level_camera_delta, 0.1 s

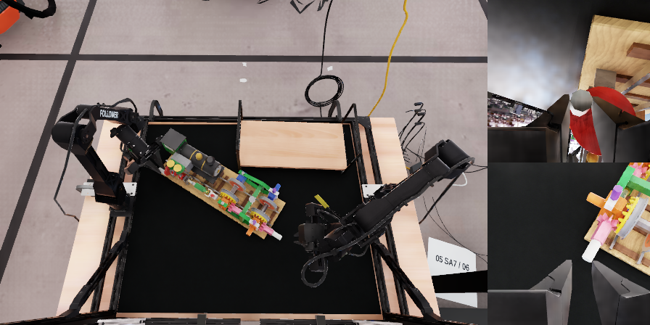R 148 876 151, -64 77 5, 2 -5 100, 14. L -315 988 421, 59 63 -50, 53 17 83, 15. Camera 1043, -1 91 41, 100 1 0

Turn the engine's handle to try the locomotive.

R500500500500500500499 L500494499503500498485
